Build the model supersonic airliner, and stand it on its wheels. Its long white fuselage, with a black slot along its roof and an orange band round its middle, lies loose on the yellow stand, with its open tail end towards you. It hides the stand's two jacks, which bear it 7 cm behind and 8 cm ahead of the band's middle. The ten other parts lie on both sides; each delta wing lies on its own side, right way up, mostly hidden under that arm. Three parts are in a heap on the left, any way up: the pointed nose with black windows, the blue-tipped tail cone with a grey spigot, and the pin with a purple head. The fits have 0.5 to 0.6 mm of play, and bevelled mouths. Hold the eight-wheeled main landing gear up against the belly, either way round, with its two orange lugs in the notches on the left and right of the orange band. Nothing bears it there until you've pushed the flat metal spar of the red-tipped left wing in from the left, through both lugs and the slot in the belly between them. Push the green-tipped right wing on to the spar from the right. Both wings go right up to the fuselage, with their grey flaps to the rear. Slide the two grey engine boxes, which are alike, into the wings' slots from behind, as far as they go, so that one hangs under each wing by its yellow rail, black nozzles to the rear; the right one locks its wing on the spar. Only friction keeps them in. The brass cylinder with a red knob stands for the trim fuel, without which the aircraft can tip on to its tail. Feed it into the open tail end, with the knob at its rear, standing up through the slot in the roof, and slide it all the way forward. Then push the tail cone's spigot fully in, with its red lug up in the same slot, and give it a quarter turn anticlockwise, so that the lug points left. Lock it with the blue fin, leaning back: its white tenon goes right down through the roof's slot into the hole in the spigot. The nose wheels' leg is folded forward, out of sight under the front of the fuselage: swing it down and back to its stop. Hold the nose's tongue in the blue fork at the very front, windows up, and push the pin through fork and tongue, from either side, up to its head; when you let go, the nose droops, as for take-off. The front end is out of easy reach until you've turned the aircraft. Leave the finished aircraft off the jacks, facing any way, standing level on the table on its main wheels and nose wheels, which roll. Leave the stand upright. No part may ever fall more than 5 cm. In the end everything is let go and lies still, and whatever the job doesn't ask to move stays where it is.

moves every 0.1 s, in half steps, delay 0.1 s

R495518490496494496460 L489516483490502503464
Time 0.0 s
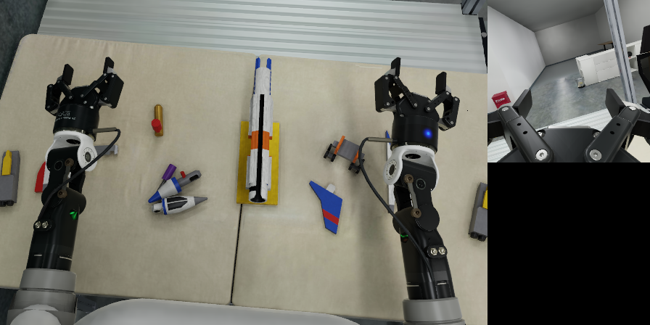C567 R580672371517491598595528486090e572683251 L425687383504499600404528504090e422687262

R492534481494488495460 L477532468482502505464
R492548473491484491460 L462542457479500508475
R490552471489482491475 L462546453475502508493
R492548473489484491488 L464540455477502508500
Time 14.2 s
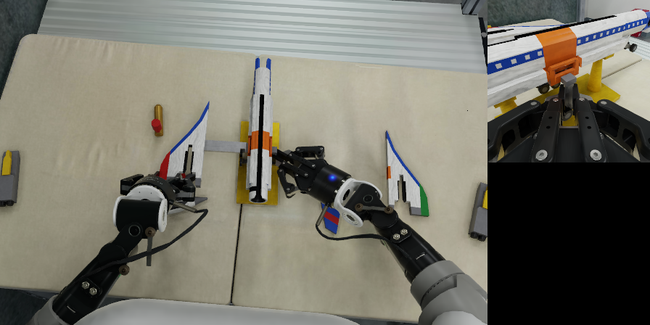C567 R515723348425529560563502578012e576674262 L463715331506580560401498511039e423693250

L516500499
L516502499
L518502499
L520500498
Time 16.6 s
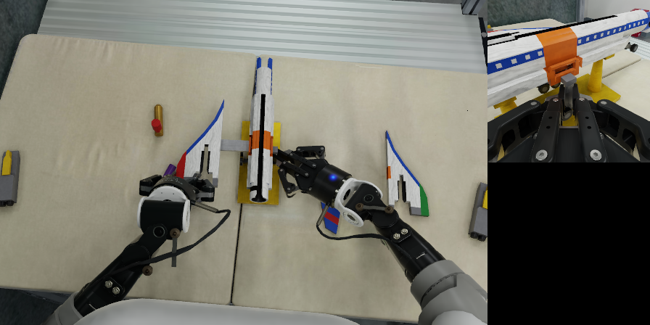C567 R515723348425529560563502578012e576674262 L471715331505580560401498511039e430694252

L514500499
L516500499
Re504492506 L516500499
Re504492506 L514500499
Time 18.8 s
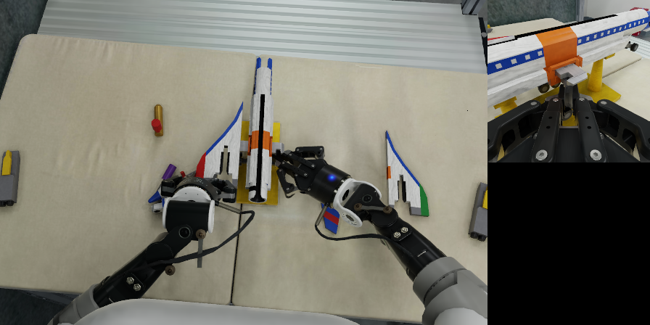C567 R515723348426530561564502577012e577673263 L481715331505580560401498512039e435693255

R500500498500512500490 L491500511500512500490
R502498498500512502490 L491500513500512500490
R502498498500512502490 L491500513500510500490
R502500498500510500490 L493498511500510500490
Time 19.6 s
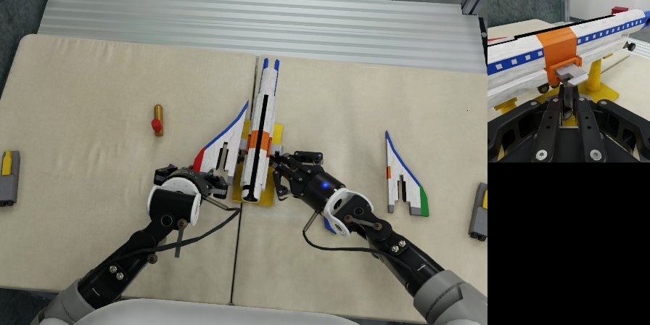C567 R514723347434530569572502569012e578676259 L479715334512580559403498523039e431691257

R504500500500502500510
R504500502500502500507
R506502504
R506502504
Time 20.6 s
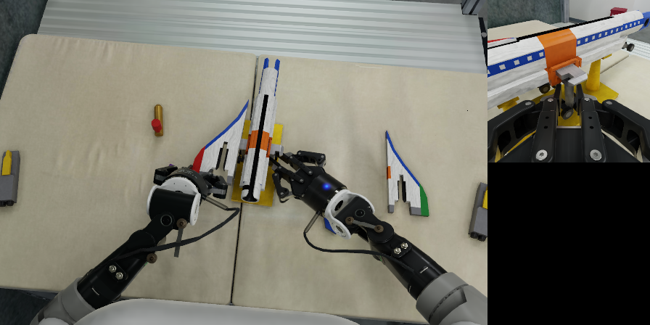C567 R516722346434529569573502569021e580675257 L479715334512580559403498524039e431691257

R543488464496504498500
R558490467492510497533
R566494473488516495533
R553498480490512495521
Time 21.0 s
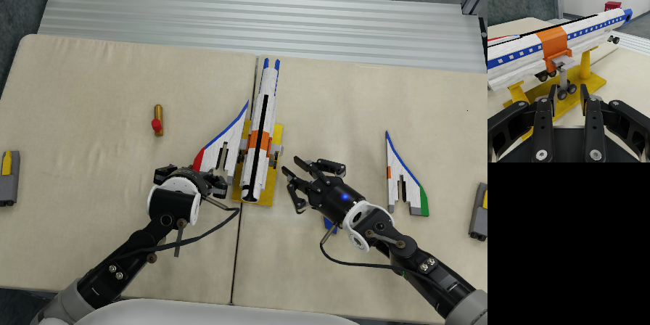C567 R526720340439533571577504564040e589673250 L479715334512580559403498524039e430691257

R553500482490512495505
R563502481486518495500 Le491496507
R563504483486518495500 Le489496507
R561506481487516493500
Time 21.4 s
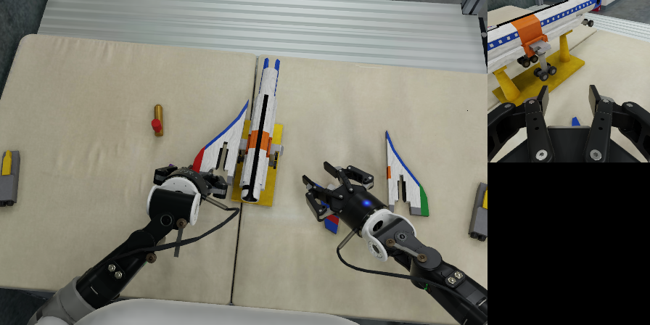C567 R538720336448543574584507554053e597670244 L479715334512580559403498524039e430691258

R567506481485518493500
R561506481486518495500
R561508483485518493500
R565510481485518493500
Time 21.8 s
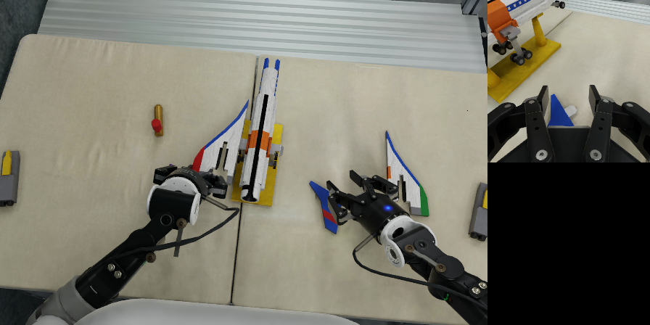C567 R551722333461553575591508542053e602666239 L479715334512580559403498524039e429691258

R561508483488516495500
R561510481485516493500
R565512481485518493500
R559510483488518495500e511492481
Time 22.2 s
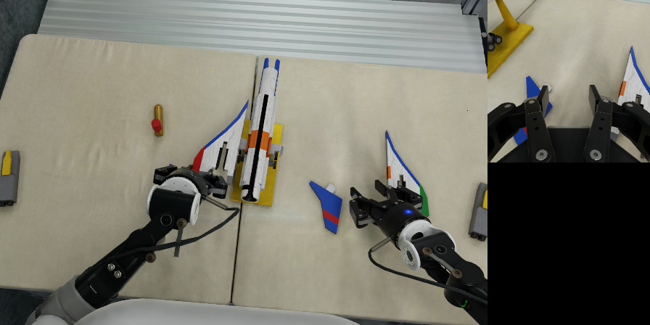C567 R564724329473562573596508529053e606663236 L479715334512580559403498523039e429691258

R559512481485518493500
R563516479483518493500
R561512483488516495500
R559514485488516495500
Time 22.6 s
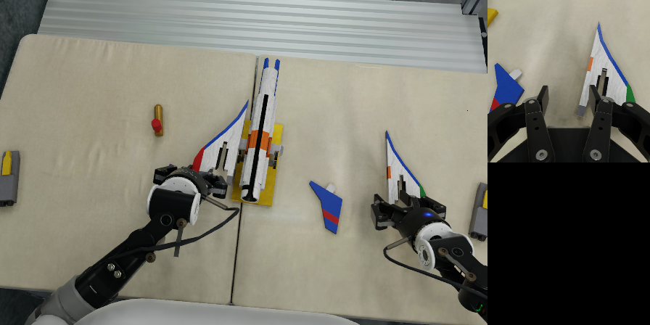C567 R577727325485571569599506515053e608660233 L479715334512580559403498523039e429691258

R555516484488516495500
R547512488490514495500
R537512489492510495500
R522506494496506498500
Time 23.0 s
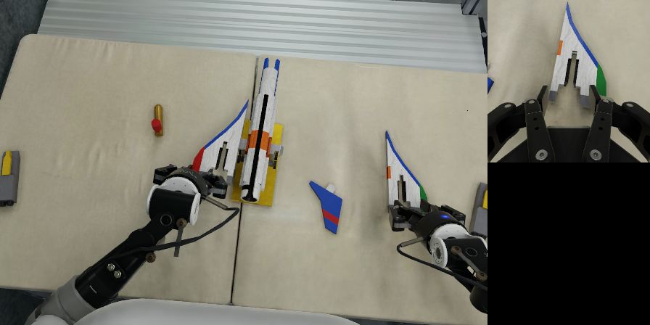C567 R587730322495577563600503504053e610659232 L479715334512580559403498523039e429691258

R518504497496504498500
R520506496496506498500
R518506497496506498500
R514504497
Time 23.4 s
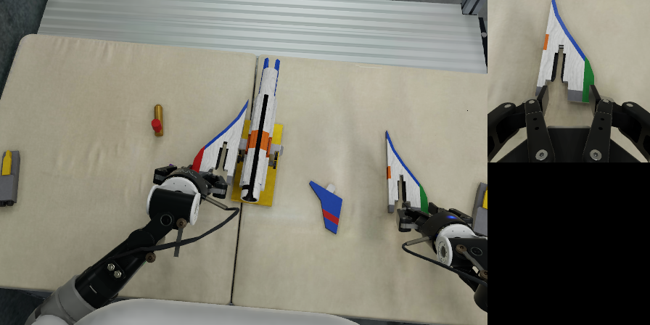C567 R592732321499579561600502500053e610658232 L479715334512580559403498523039e429691258

R514504497498504498500
R514504497
R514504497496504498500
R510504497
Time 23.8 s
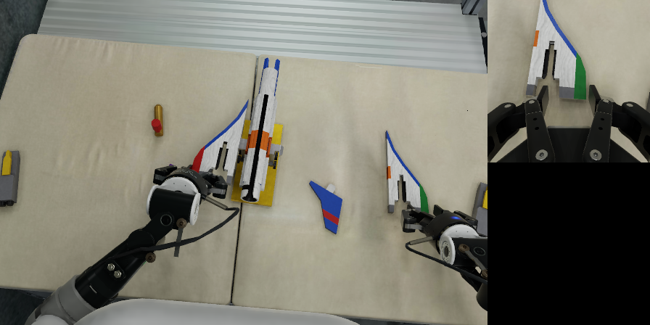C567 R595733320501581559600501497053e610658232 L479715334512580559403498523039e429691258

hold
hold
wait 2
R498504504
R498510506
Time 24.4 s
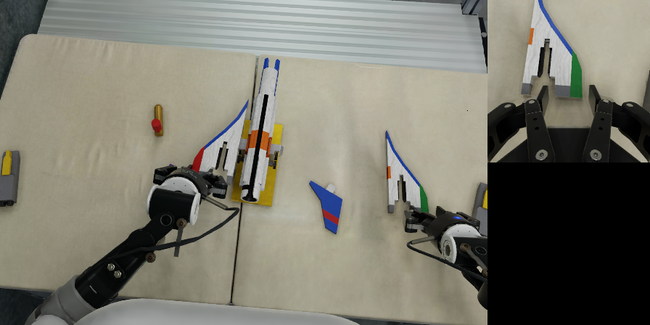C567 R596733320502581558600500496053e610658232 L479715334512580559403498523039e429691258

R496512506
R498514506
R498510506
R498510506
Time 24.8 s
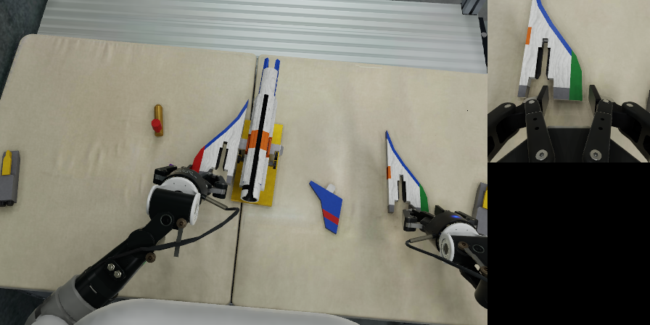C567 R596736321502581558600500496053e609660233 L479715334512580559403498523039e429691258

R498512506
R496510504
R496510506
R499512508
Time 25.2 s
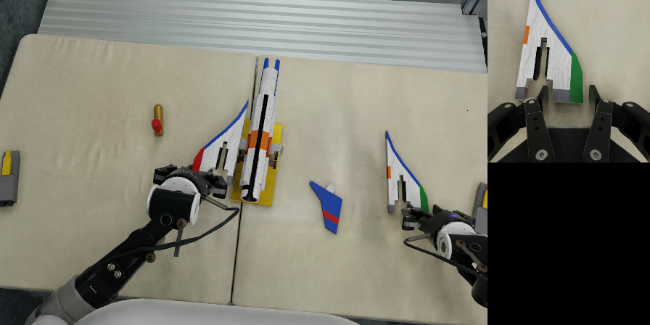C567 R596738322502581558600500496053e608661234 L479715334512580559403498523039e429691258

R498508504
R496506502
R498508502
R498508502
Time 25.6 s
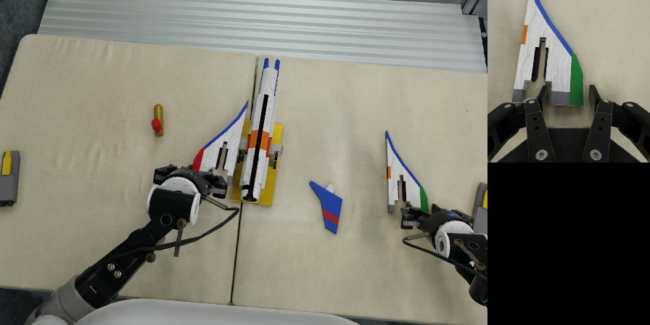C567 R596739323502581558600500496053e607662235 L479715334512580559403498523039e429691258

R498508500
R496506500
R498508498
R498510498
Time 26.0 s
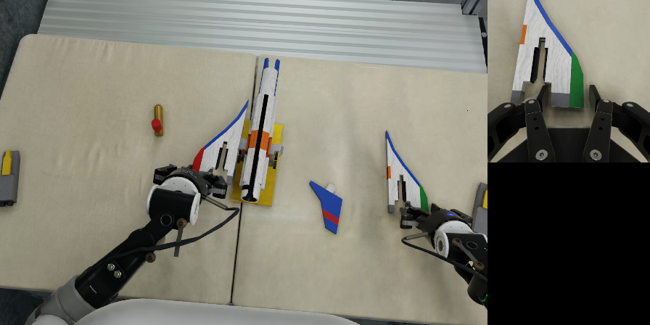C567 R596740324502581559600500496053e606663236 L479715334512580559403498523039e429691258

R500500500
R500500500500500500500
hold
hold
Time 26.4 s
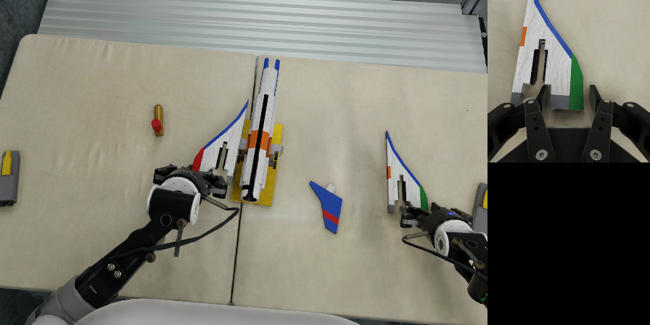C567 R596740325502580559600500496054e606663236 L479715334512580559403498523039e429691258

R500500498
R500498498
R500498498500500500460
R500498500500500500460
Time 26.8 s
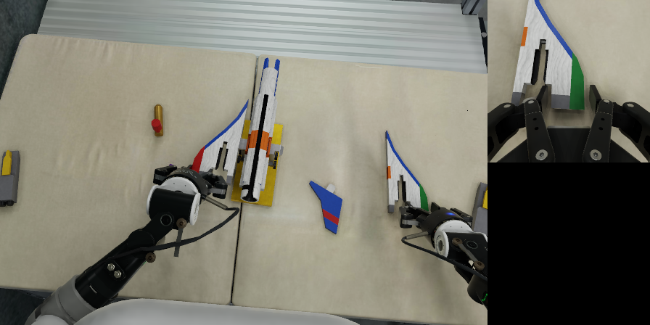C567 R596740324502580559600501496048e606663236 L479715334512580559403498523039e429691258

R500500500500500500460
R500500498500500500461
R500500498500500500461
R500500500500500500461
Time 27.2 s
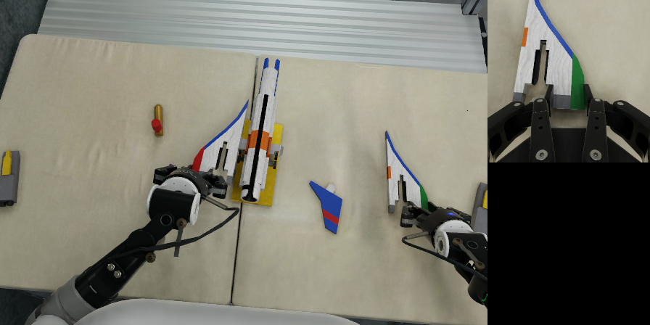C567 R596740324502580560600501496039e606662236 L479715334512580559403498523039e429691258

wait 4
R494484500
R490470501
R466462503500502500490
R446462504
R446470506
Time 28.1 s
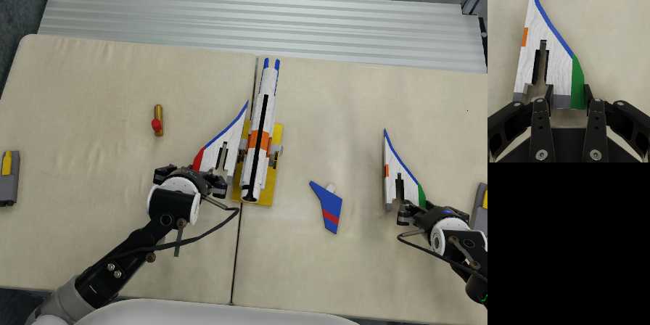C567 R592734324503581559600500494039e607661235 L479715334512580559403498523039e429691258

R444478504
R434478503502502500490
R424476504
R452486504
